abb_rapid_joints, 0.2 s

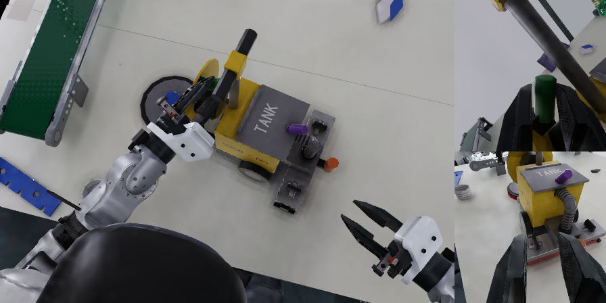R joints 18 -53 -18 -9 44 0 67, 206 -188 167, 48 83 -27, 86 -51 -3, 23. L joints -11 23 -23 -19 22 7 -1, 334 43 192, 89 -45 7, -29 -68 -67, 18. Camera 83 -36 761, 27 7 -96, 24 -97 0
T_ROB_R: MoveAbsJ [18.4,-53.2,-18.0,-8.7,44.0,-0.5,66.8], vmax, fine, tool0;
T_ROB_R: g_MoveTo 23.0;
T_ROB_L: MoveAbsJ [-10.6,23.2,-22.7,-19.2,22.0,6.8,-0.6], vmax, fine, tool0;
T_ROB_L: g_MoveTo 17.8;

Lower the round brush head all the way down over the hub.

T_ROB_R: g_MoveTo 24.1;
T_ROB_L: MoveAbsJ [-8.6,24.6,-13.3,-21.5,6.5,9.4,-8.4], vmax, fine, tool0;
T_ROB_L: g_MoveTo 10.8;
